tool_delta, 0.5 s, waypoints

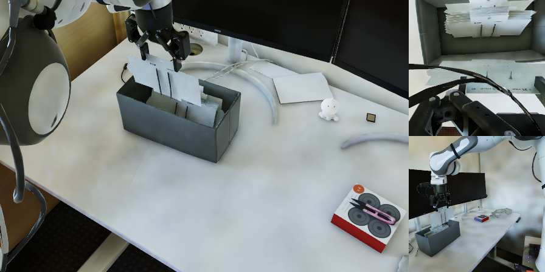R -95 642 801, 4 100 6, 87 0 -49, 80. Camera 915, 0 74 67, 100 0 0

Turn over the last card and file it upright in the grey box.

R543504582500471495487
